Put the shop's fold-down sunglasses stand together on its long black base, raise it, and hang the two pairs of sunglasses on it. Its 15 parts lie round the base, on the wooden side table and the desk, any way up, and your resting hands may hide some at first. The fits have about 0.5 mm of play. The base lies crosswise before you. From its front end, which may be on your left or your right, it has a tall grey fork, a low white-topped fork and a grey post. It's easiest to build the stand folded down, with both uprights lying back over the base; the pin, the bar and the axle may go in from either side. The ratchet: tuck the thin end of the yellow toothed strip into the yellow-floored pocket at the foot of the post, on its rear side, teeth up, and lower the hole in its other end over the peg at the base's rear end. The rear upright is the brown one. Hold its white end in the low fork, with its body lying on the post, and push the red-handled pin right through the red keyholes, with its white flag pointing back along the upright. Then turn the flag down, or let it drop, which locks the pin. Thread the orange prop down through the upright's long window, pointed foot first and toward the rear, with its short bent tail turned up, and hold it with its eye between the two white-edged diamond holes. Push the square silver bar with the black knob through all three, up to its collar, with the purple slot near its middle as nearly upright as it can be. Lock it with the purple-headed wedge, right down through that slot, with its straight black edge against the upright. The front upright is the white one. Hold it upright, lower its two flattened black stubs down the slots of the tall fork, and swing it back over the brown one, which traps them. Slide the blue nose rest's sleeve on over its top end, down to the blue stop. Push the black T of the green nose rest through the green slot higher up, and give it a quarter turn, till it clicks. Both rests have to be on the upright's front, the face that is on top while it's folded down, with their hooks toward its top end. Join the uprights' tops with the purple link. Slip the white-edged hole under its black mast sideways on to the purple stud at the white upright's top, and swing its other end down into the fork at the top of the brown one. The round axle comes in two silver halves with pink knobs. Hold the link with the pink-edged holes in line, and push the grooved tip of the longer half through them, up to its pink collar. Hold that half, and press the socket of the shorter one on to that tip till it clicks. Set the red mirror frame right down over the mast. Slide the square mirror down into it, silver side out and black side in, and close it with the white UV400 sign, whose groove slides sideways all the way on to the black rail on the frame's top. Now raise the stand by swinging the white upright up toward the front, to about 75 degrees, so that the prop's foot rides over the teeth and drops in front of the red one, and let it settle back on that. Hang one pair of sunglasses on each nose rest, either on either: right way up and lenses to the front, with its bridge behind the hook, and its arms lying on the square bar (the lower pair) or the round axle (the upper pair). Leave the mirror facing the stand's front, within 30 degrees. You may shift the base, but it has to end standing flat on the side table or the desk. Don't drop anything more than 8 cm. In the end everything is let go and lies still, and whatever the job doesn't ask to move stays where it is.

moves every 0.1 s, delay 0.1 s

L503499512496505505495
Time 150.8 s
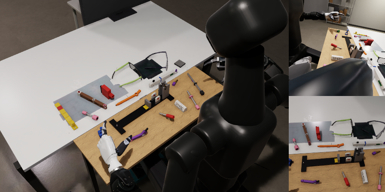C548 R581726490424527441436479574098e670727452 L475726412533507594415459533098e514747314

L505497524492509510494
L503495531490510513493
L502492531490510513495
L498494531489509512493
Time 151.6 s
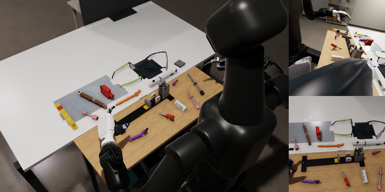C548 R581726490424527441436479574098e670727452 L475728433545549574439457566074e485740329

L482494530486504511490
L477493529486502511492
L476494528485501510495
L473496525485499511487e487497554
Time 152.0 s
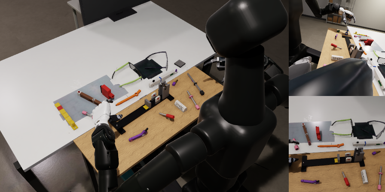C548 R581726490424527441436479574098e670727452 L468731441540570559447465577063e473734341

L475494527488498508489
L475498524488498507491
L472502519487497508495
L469507514486496510493e489484529
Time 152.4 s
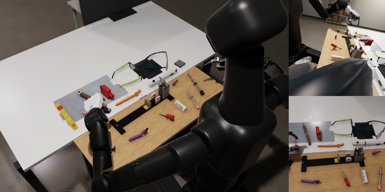C548 R581726490424527441436479574098e670727452 L458733449528585544448475581045e467730356

L467508511487495510495e492486527
L469510509487495509500
L472513507486496509500
L483506505492498506500
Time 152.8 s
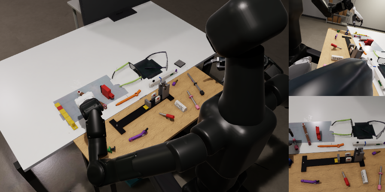C548 R581726490424527441436479574098e670727452 L444740451512596526445485582040e464724365

L480507502493497506500e501497514
L471512498489496509500e501497515
L484511501492497504500
L485510501493498505500
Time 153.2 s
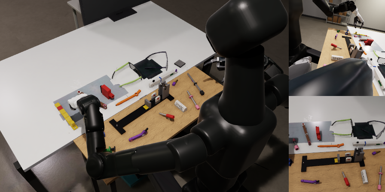C548 R581726490424527441436479574098e670727452 L434744450500599514442489581040e463722369

L478515498489497508500
L484511499492497505500
L487508500494498505500e504501512
L484509499493499507500e505502512
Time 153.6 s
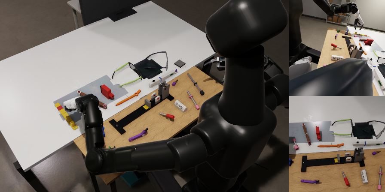C548 R581726490424527441436479574098e670727452 L426749448489599500440493580040e463720372

L487512499492499504500
L493508500495499502500
L494504501497499503500
L493505500496499503500
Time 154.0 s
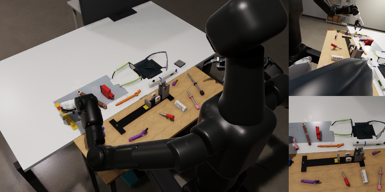C548 R581726490424527441436479574098e670727452 L423752446485599493439497579040e463720375

L494506499496499503500
L495505500497500503500e505504507
L496504501498500502500e505504507
L498506502498500500500
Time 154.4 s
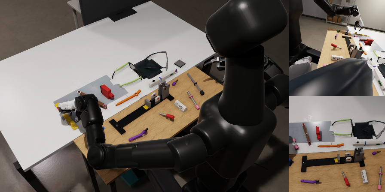C548 R581726490424527441436479574098e670727452 L419754445480597486439499579040e464720376

L497505500497500501500
L496504500498499502500
L499502502
L501501503
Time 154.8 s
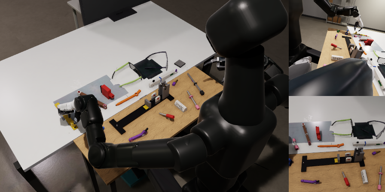C548 R581726490424527441436479574098e670727452 L418755444479596483438500579040e464720377

L501500503
L501500503
L501500503
L501500503
L501500502
hold
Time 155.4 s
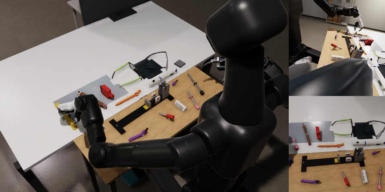C548 R581726490424527441436479574098e670727452 L418755444479596484438500579040e464720377

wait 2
L500506500
L500511500500501499500
L500514498
L500512497
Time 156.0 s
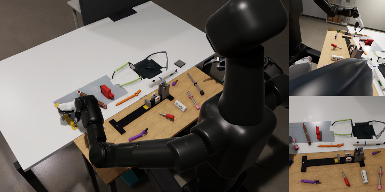C548 R581726490424527441436479574098e670727452 L417758445478596485438499579040e465721377

L501510498
L501509499
L500510498
L500511497
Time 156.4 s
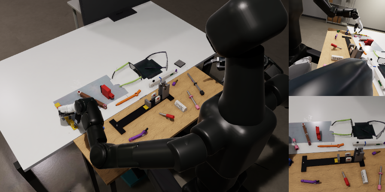C548 R581726490424527441436479574098e670727452 L417761445479597485438499579040e466723377

L500509497e506507502
L501506498e505506503
L503504500
L502503499
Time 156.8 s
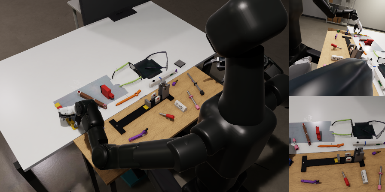C548 R581726490424527441436479574098e670727452 L417762445479596485439499579040e467724378

L501502499
L500502498
hold
hold
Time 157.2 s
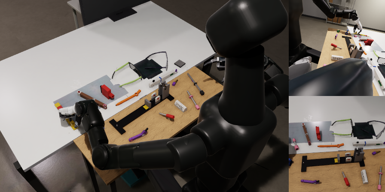C548 R581726490424527441436479574098e670727452 L418763444479597484439500579040e467724378

hold
hold
L500500500500500500464
L500500500500500500464
L500500500500500500491
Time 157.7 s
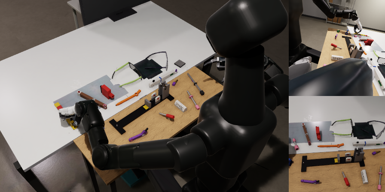C548 R581726490424527441436479574098e670727452 L418763444479597484439500579015e467724378

L500500500500500500490
L500500500500500500490
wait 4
L499478500
L499456501
L496463501
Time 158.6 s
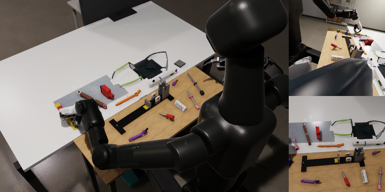C548 R581726490424527441436479574098e670727452 L418756444480596482439502579015e466722378

L493477502503500502490
L496493499
L498498498
L498498498
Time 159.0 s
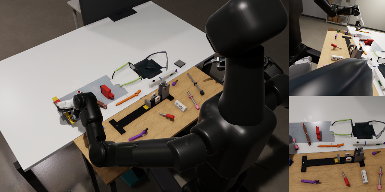C548 R581726490424527441436479574098e670727452 L418752445479597484439500579015e465720378

L497498498
L498498498
L499499499
hold
hold
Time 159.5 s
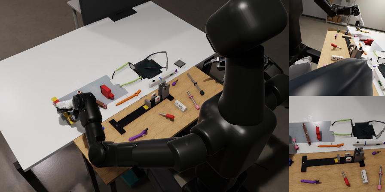C548 R581726490424527441436479574098e670727452 L417752444479597484439500579015e464720378

hold
L500498502e499498501
L500493508500503503490e498495502
L501485515501507506490e496492502
L503476524503512509490e493487503
L505469531503516512490e491482503
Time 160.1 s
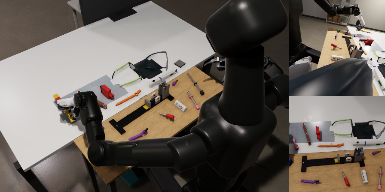C548 R581726490424527441436479574098e670727452 L418747451470595489449494586015e462716379

L509464535503519514490e489478504
L515462538503522515490e488474504
L521462538503524515490e488470503
L526464535501525515490e487468503
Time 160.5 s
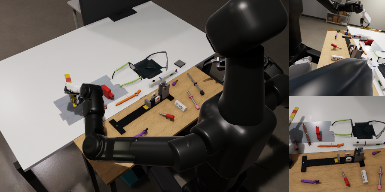C548 R581726490424527441436479574098e670727452 L425736464454589503475484596015e459708379

L530468531500527515490e488465502
L535474526499528513490e488463500
L537483517497527512490e489461498
L537490508496526510490e490460496
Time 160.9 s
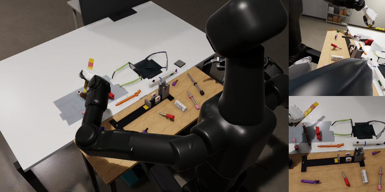C548 R581726490424527441436479574098e670727452 L442729474445581523521486597015e454694379

L536497499494526508490e491460494
L533503490492524505490e493461492
L529507481491521503490e494461491
L525510474491519501490e495462489
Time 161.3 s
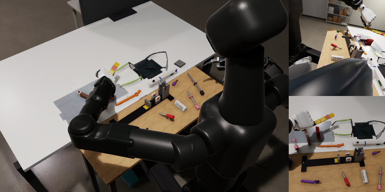C548 R581726490424527441436479574098e670727452 L456733469452582531552497586015e452680376

L521512467491516498490e497464487
L517512463490513496490e498467486
L513510461490510495490e499470486
L511508461491508495490e500472487
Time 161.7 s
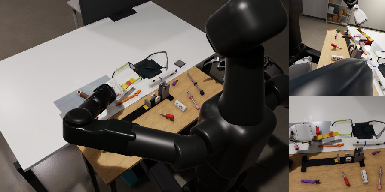C548 R581726490424527441436479574098e670727452 L464739456464589527565503576015e451670372

L510506463493506494490e501475487
L509505465493504493490e501479488
L507502470494502494490e501482489
L505501476496501495490e501486491
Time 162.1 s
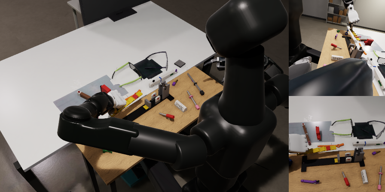C548 R581726490424527441436479574098e670727452 L469742440475595519570504571015e451662368

L504499483498501496490e501490493
L501499490e501494496
L500499497e500497498
hold
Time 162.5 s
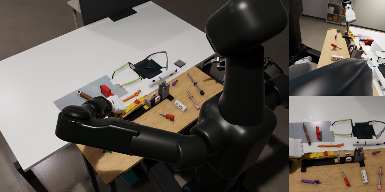C548 R581726490424527441436479574098e670727452 L470742437478596518571503570015e451659366

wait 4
L500509501498500501490e500505506
L499528503496502502490e499517516
L500536503495503502490e499523520
L504526501496502501490e500516514
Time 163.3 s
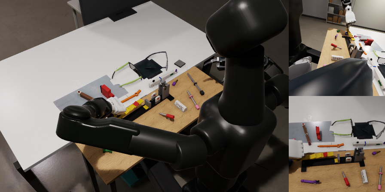C548 R581726490424527441436479574098e670727452 L469750437477596514571507570015e451662369

L505511501
L503503502
L502501502
L501501502
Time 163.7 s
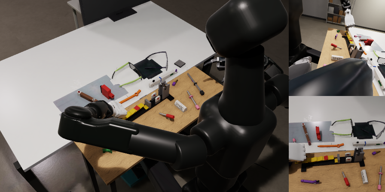C548 R581726490424527441436479574098e670727452 L469751437477596513571507570015e451665370

L501501502
L502501501
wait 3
L501504501
L502506502
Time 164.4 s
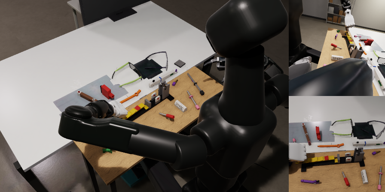C548 R581726490424527441436479574098e670727452 L470752437476596514572508569015e451665371

L502508501
L502508501
L502508502
L503508502
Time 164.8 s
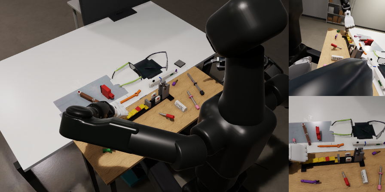C548 R581726490424527441436479574098e670727452 L471754438476596514572508569015e451667373

L502505501
L501502500e501497504
Le501496503
hold
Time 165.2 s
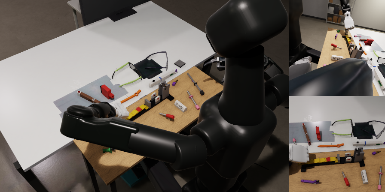C548 R581726490424527441436479574098e670727452 L471756438476596514572508569015e451667374

hold
hold
hold
hold
hold
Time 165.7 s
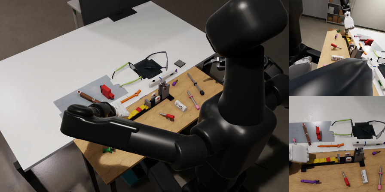C548 R581726490424527441436479574098e670727452 L471756438476596514572508569015e451667374

L500503499499501500490
L501506499
L502508498498502501490
L502506498
L501504498
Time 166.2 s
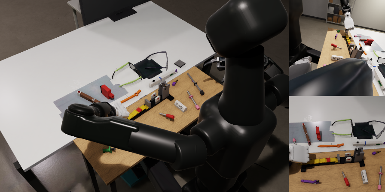C548 R581726490424527441436479574098e670727452 L472757439476596513573509568015e452667375

L500502499
L500502498
L501502498
L501502498
L500501498
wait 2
L499503501500501497490
L499506503500502495490
L500504505501501496490
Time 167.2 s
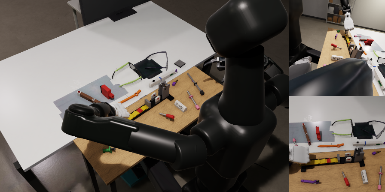C548 R581726490424527441436479574098e670727452 L472758439480597514575506566015e452668376

L502500505
L504500504
L505500504e503495508
L505500504e503495509
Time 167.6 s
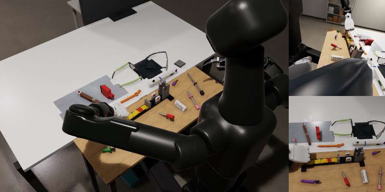C548 R581726490424527441436479574098e670727452 L472758440480597514575506566015e452669377

L504499504
L503500501
L503501499500499500490
L503501498
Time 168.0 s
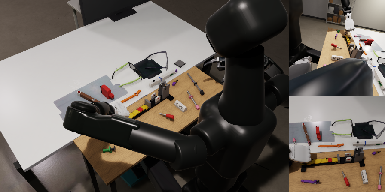C548 R581726490424527441436479574098e670727452 L472758441479597514575506566015e452668379

L504501497
L504500500500501499490
L503499502
L502500503500502499490
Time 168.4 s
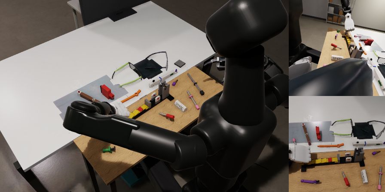C548 R581726490424527441436479574098e670727452 L472758441479597514575507566015e453667379

L502500504500503499490e504496509
L502500504e504495510
L502500504500503499490
L502500505
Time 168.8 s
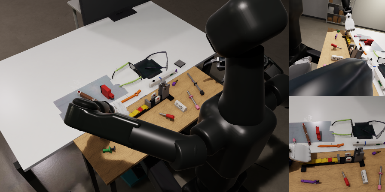C548 R581726490424527441436479574098e670727452 L471758442480597514577507564015e453667381

L502500505500502499490
L502500507501502499490
L503500508501503499490
L504500507e505497511
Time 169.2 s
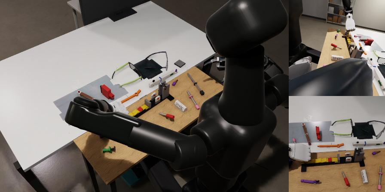C548 R581726490424527441436479574098e670727452 L470758442481597514579507562015e454666383

L505500506e504497510
L505500505
L506500504
L506500504
